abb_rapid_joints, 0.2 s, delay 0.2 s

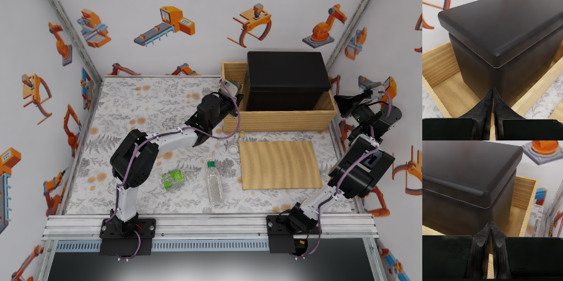R joints -42 101 58 50 -66 8, 424 -489 245, 92 39 4, 39 -92 -2, 0. L joints -45 114 80 37 -3 1, 435 -122 243, 73 -68 3, -68 -73 0, 0. Camera -160 12 962, 49 -2 -87, -2 -100 1
T_ROB_R: MoveAbsJ [-42.1,101.2,58.4,49.5,-66.0,7.5], vmax, fine, tool0;
T_ROB_R: g_MoveTo 0.0;
T_ROB_L: MoveAbsJ [-45.0,114.0,79.8,37.0,-2.7,1.3], vmax, fine, tool0;
T_ROB_L: g_MoveTo 0.0;

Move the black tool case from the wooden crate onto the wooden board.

T_ROB_R: MoveAbsJ [-38.8,110.6,69.8,45.3,-64.6,5.7], vmax, fine, tool0;
T_ROB_L: MoveAbsJ [-40.4,119.7,87.9,33.3,9.3,1.3], vmax, fine, tool0;
